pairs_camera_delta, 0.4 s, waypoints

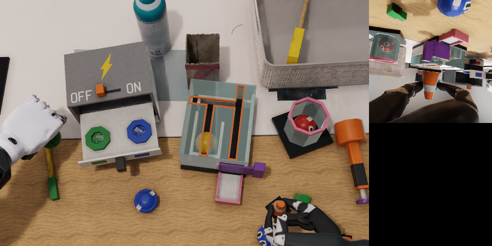R 155 135 752, -31 -60 73, -89 45 0, 17, tips -16 96 167, -15 140 176, -33 104 137, -39 104 115, -53 104 115. L -269 28 893, 0 39 92, 68 -67 29, 42, tips 42 102 149, 42 169 146, 50 117 107, 63 116 91, 86 113 82. Camera 876, -6 -38 -92

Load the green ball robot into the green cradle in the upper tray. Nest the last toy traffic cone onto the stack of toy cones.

R: position x=+97 y=+42 z=+3 rotation rx=-0.6 ry=-2.0 rz=-6.4 grip=-17 thumb thumb_x=+0 thumb_y=-1 thumb_z=+0 | L: position x=+0 y=+0 z=+0 rotation rx=+0.0 ry=+0.1 rz=+0.0 grip=-11 thumb thumb_x=+0 thumb_y=+0 thumb_z=+0 ring ring_x=+0 ring_y=+0 ring_z=+0
